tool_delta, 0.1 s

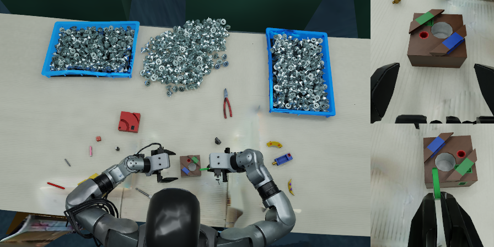R 95 1085 192, -69 72 -5, -2 5 100, 6. L -30 1112 204, 83 55 8, 9 0 -100, 81. Camera 1158, 1 95 31, 100 -1 0

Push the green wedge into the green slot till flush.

R474537508498503503494 L495500501499497501501
